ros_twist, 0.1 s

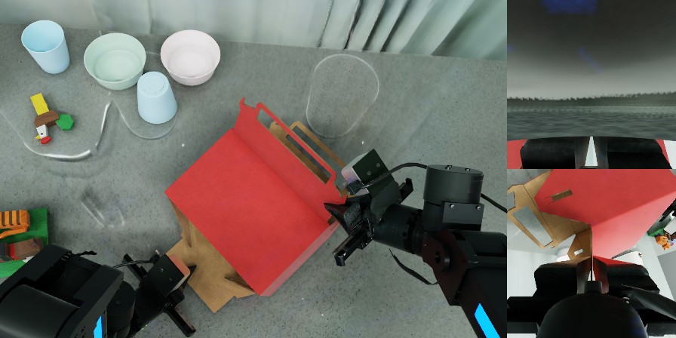R 393 -171 204, 47 58 -66, -66 73 18, 3. L 340 42 12, 60 -67 -45, 74 67 0, 0. Camera 168 6 853, 40 -9 -91, -2 -100 8

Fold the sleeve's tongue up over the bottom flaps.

right_twist: {linear: {x: -0.010, y: 0.004, z: -0.002}, angular: {x: 0.00, y: 0.00, z: 0.00}}
right_gripper: {position: 0.000}
left_twist: {linear: {x: 0.000, y: 0.000, z: 0.000}, angular: {x: 0.00, y: 0.00, z: 0.00}}
left_gripper: {position: 0.000}
